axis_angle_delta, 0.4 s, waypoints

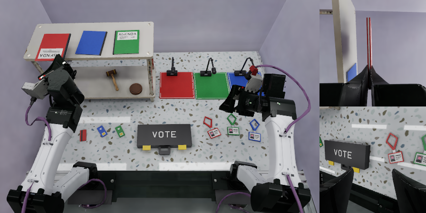R 235 -258 227, 58 41 -70, 9 -89 -45, 64. L 339 363 408, 77 64 2, -3 1 100, 5. Camera -176 -5 964, 49 2 -87, 0 -100 -2

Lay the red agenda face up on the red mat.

right position: 1.6 3.4 1.2; rotation: 0.95 0.30 0.07 16.0; gripper: 5.9
left position: 0.3 -6.0 0.7; rotation: -0.05 -0.14 -0.99 15.4; gripper: 0.0
